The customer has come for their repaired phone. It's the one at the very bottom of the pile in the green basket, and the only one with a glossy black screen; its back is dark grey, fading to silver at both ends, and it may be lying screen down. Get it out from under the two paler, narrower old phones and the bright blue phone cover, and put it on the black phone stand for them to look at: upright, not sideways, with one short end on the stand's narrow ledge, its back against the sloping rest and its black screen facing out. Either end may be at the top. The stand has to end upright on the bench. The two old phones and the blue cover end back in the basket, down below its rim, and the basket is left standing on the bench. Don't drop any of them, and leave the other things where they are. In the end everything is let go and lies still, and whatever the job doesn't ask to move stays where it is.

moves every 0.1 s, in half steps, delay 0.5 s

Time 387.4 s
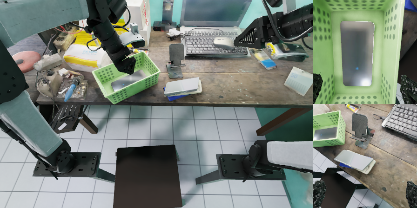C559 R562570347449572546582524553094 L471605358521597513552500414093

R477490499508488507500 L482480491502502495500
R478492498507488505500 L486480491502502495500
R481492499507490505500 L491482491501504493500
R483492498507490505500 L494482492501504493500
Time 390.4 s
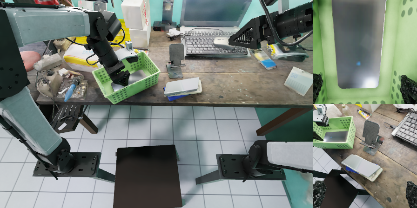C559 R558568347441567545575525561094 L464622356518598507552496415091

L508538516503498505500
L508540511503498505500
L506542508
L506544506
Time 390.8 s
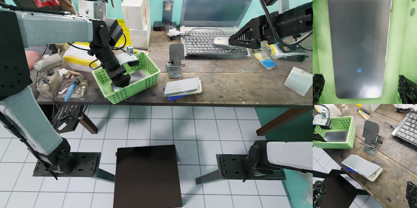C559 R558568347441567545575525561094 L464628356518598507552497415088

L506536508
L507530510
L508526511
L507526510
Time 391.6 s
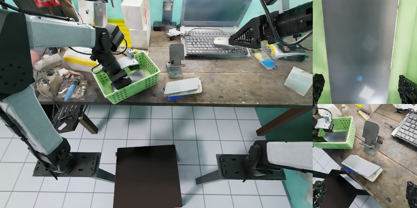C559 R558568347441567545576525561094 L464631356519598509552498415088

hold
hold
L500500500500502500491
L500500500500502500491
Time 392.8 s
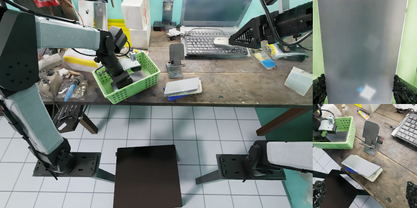C559 R558568347441567545576525561094 L465635358516598510553500415075

hold
L499470498
L498440496
L499410498
L501414502
L505398504508498494490
L502382499508498494490
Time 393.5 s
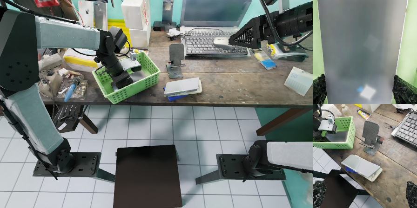C559 R558568347442567545576525561094 L465635358516598510553500415075

L504360500511500490490
L507376505512500489490
L514378497513502477490
L523382488511506465490
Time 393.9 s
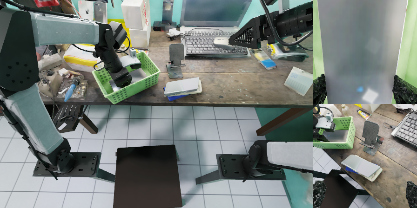C559 R558568347442567545576525560094 L464630357514599505552497415075

L524392490509506466490
L532386497515506456490
L536386499518508448490
L543388495518510441490
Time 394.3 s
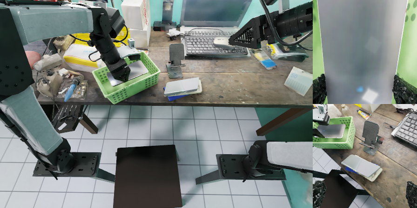C559 R558568347442567545576525560094 L465618358516598508551499414075

L546388494519512438490
L552398491520514435490
L555406493521514432490
L556410495523514431490
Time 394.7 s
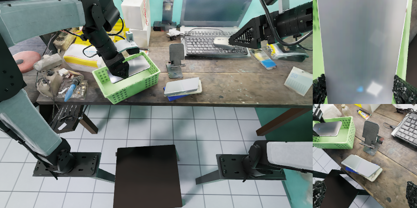C559 R558568347442567545576525560094 L468611355527596507548493413075

L558408499524514431490
L562404501526516430490
L562404501528516429490
R477500503506486506500 L560404502529514426490
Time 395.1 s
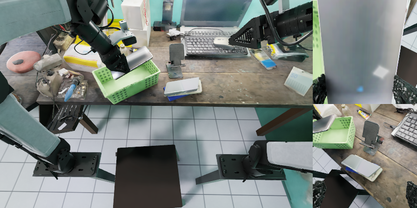C559 R558568347442567545576525560094 L473602353551586508541483410075

R454502506511474512500 L556406500529514426490
R435502510515462519500 L553404501528512429490
R422504514518452525500 L549400503529512430490
R419512518518450526500 L545400503529512435490
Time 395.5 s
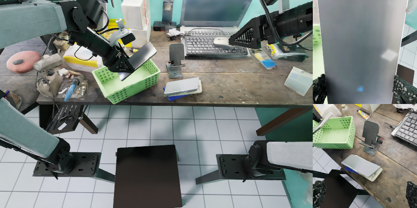C559 R558568347442567545576525560094 L479599352570571507532477408075

R416512517519450528500 L541398501529514439490
R414508514522448529500 L538398500529514444490
R416504513523448531500 L535400497529514448490
R417504510523448531500 L532408492527516452490
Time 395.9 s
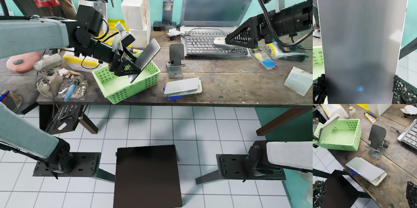C559 R553567347435564542569526568094 L485599350584554507524474407075

R419504509523448531500 L533416489526516455490
R439502505519462524500 L524424490522516465490
R446498504519464524500 L522434491520514469490
R449490502519466524500 L518440491519514472490
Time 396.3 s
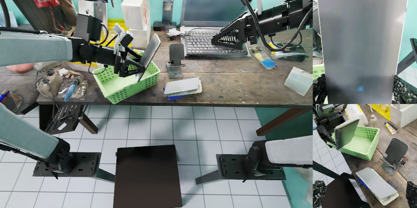C559 R541569350419552528547527584094 L490596351594533509518474405075

R447492503518466522500 L518448486516512474490
R459492504517472518500 L513452486514512479490
R464488501516476517500 L511450487515512481490
R469488501514478518500 L510450488517510482490
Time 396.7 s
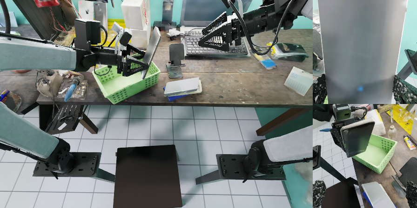C559 R532571352412544516530526592094 L493593351598521508513476404075

R466490500511478517500 L510456488516510483490
R466494500511478517500 L509460486514510484490
R469496501511480517500 L510460488515510485490
R470494500510480515500 L507460487515510485490
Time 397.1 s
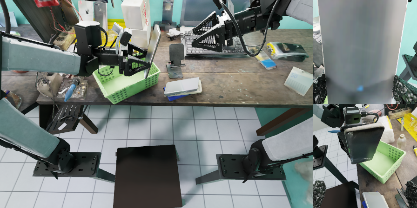C559 R526571352408538507517523596094 L495591351599513507509477403075

R472494499510482515500 L507460487513510486490
R478494498507484514500 L504462486512508489490
R483496493504488512500 L504464486512508489490
R486496496503490510500 L504464486513508491490
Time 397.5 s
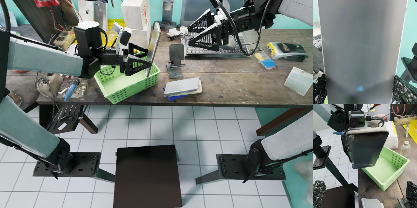C559 R523571353406534502510521597094 L496590351599509506508478403075

R488496495501490511500 L504466486511508492490
R488498495500490509500 L503470489511506492490
R488500495500492509500 L502476495511504494490
R490502494498494505500 L499480498507500496490
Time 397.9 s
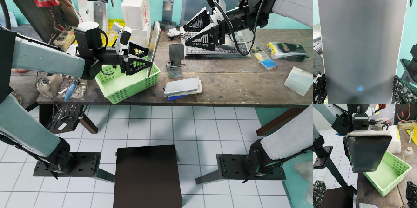C559 R521570354405532499504517598094 L496589351600507505506478403075

R494500494498496505500 L500488500
R498502496 L498492501
R500504500 L498492501
R500506500 L498494501
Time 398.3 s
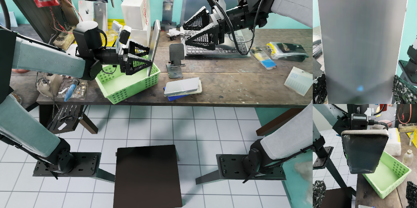C559 R520570354405530497502516599094 L497587350600503502502481402075

R501508502 L498494501
R501508502 L498494501
R501508502 L500494500
R503508501 L498496501
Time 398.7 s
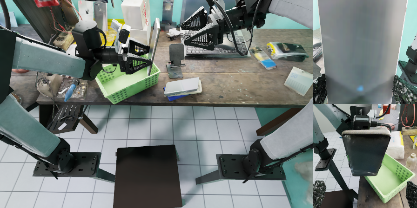C559 R519569353404527495499516599094 L497586350600503501502482402075

R503506501
R502504499 L499504503
R501502502 L501504502
R501500502 L501504502
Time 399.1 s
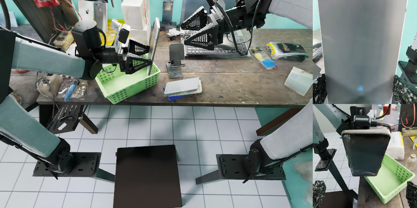C559 R519569353404527495499516599094 L497585349600502502502483401075

L501504502
L501504502
L501504502
L500504500
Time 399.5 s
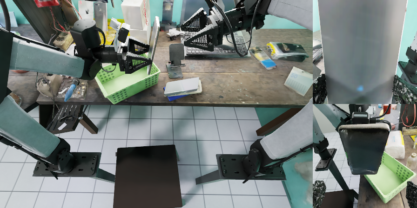C559 R519570353404527495499517599094 L497585349600502502502484401075

L500504500
L500504500
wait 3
R472504499
R442510497
R444510496
R439502496
